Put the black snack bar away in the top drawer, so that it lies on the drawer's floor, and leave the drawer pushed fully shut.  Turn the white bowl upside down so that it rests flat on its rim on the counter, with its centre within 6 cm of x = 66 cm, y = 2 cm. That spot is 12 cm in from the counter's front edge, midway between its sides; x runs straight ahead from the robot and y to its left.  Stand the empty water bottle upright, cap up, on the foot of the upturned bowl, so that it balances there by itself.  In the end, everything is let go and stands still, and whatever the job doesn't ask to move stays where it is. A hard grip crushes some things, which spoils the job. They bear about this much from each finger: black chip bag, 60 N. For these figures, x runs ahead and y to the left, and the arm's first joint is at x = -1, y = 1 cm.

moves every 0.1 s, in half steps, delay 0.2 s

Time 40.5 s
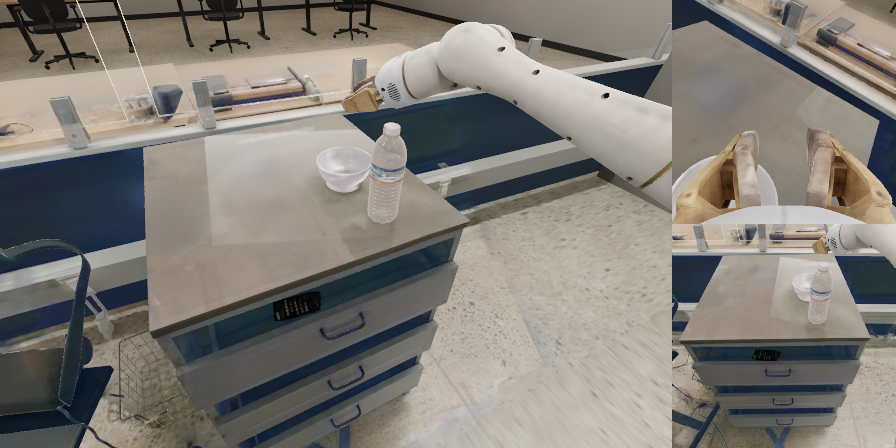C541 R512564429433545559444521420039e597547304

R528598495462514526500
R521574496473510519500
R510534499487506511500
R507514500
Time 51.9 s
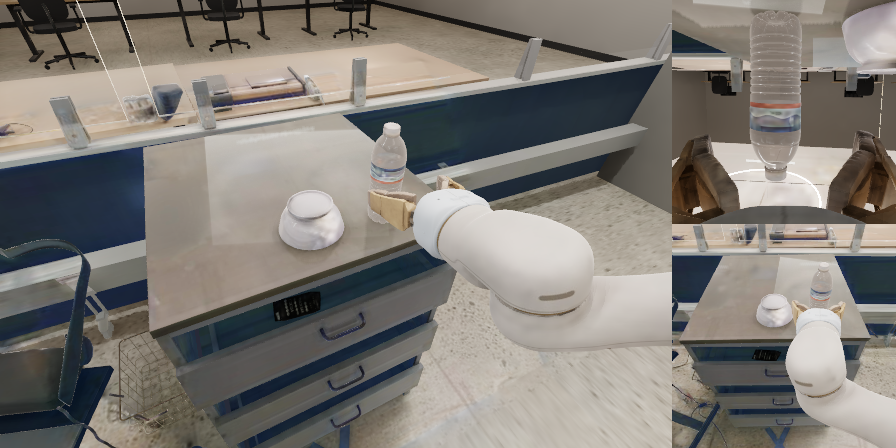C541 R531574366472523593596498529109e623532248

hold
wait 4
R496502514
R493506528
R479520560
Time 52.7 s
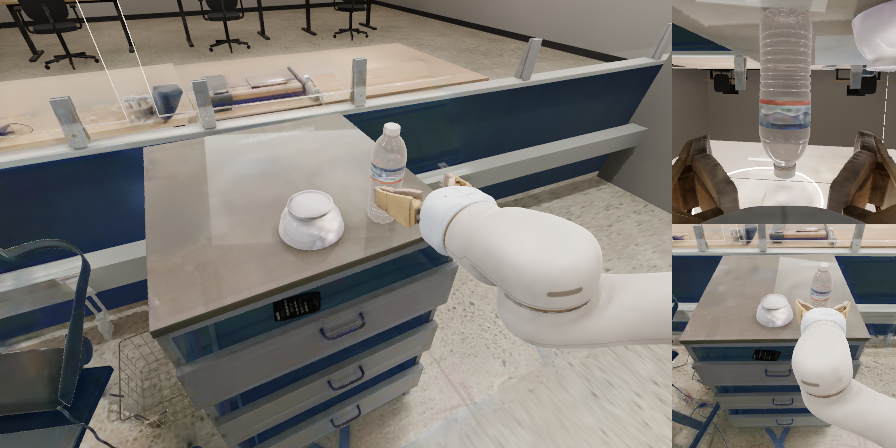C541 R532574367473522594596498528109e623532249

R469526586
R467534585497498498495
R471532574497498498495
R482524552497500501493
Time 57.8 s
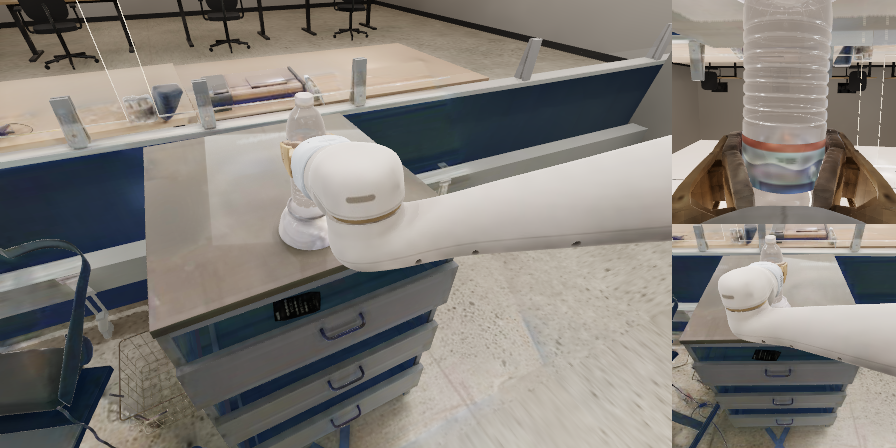C541 R488564382470522593595498531058e595531281

hold
R500502500498498499531
R500502500498498499531
R502500501500500500525
R500498500500500500506
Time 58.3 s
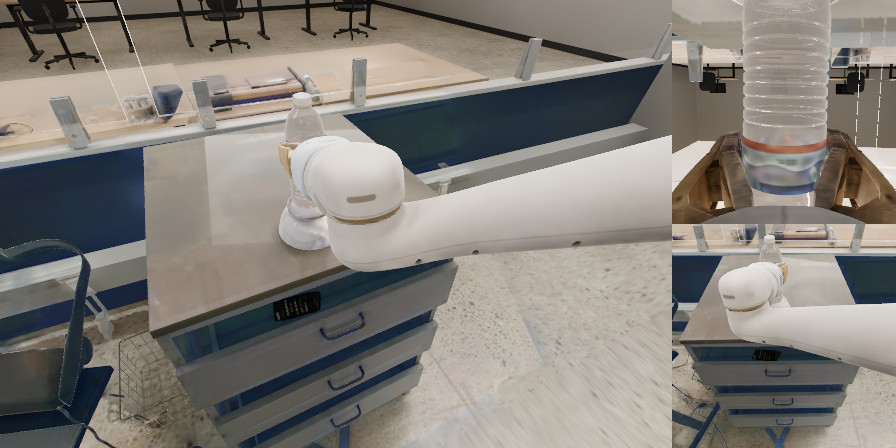C541 R488564382469523592595498532082e595531281

hold
hold
hold
R503496490500500500507
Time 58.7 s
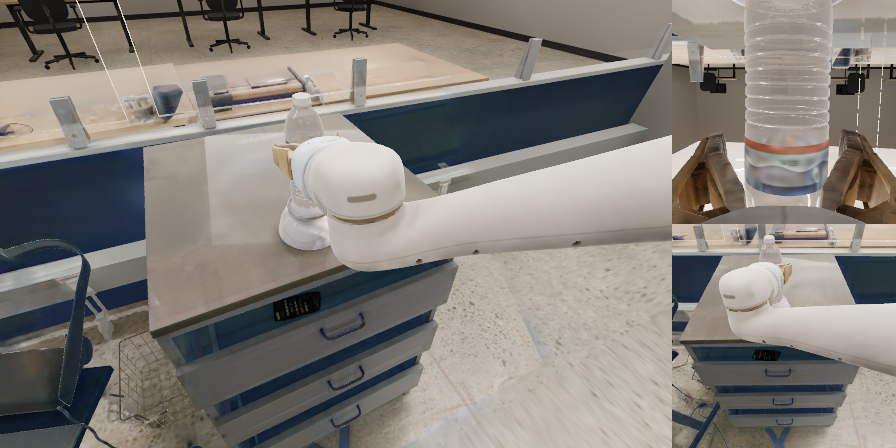C541 R488564382469523592595498532088e595531281

R507494481500500500507
R514488460502500501516
R520484442502500501513
R526476427500500500508
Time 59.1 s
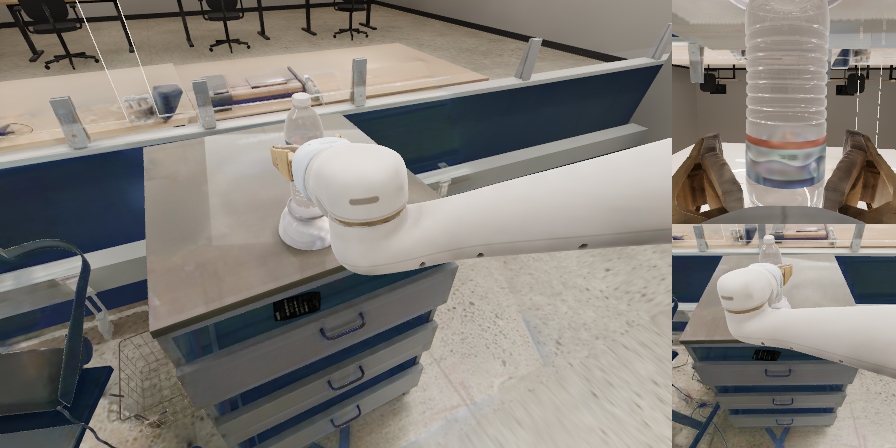C541 R489564378469523592595498532100e597531278

R531472418
R525476436
R518482457
R509492480
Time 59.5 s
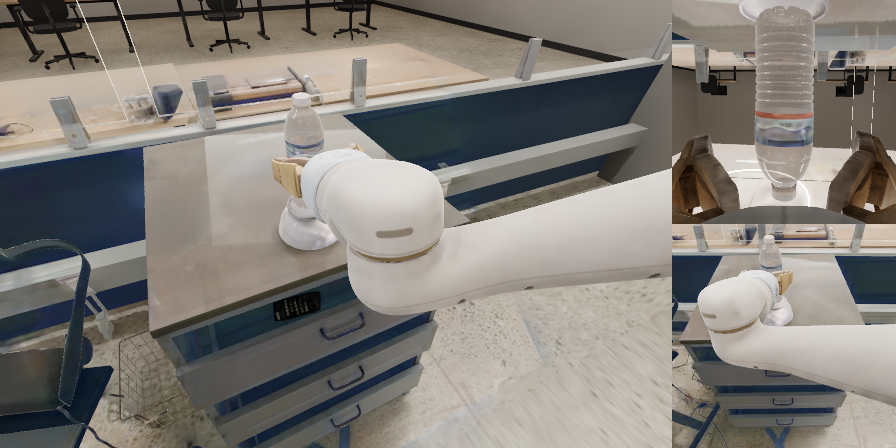C541 R494560363469523592595498532107e603530271

R504494493
hold
hold
hold
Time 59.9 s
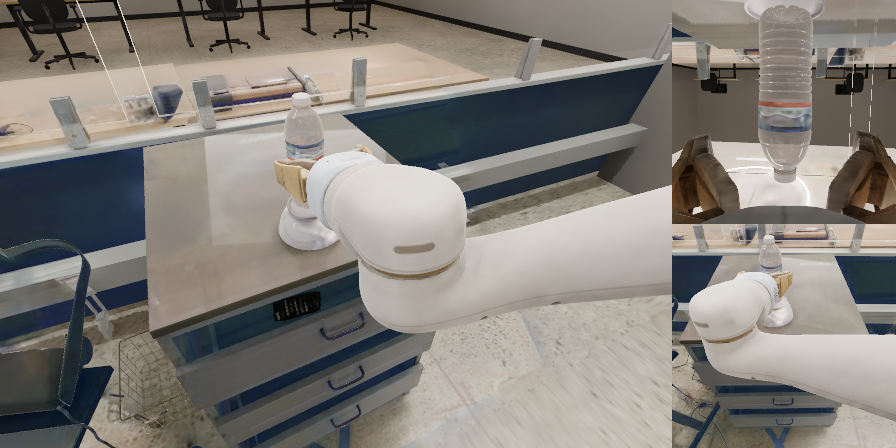C541 R495559361469523592595498532107e606530269

hold
hold
hold
hold
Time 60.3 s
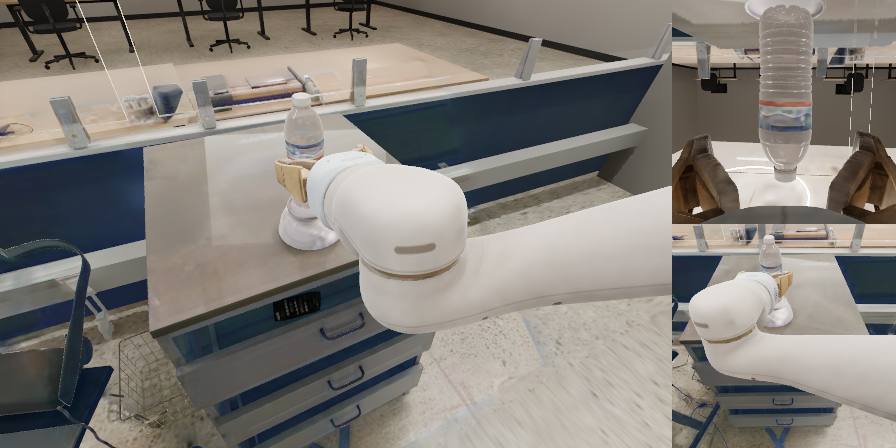C541 R495559361469523592595498532107e606530269

hold
hold
hold
hold
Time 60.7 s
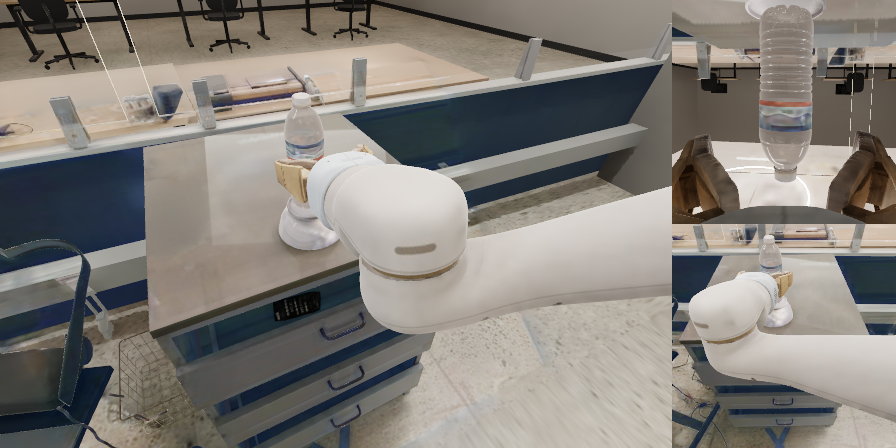C541 R495559361469523592595498532107e606530269

hold
hold
hold
hold
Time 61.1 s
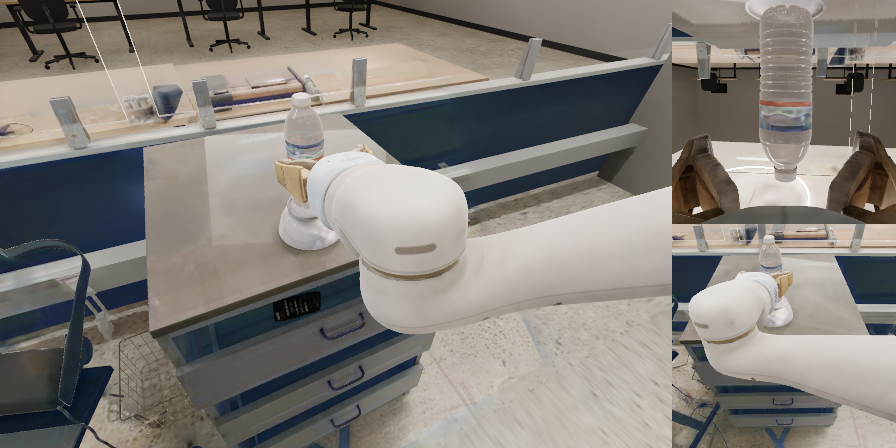C541 R495559361469523592595498532107e606530269

done
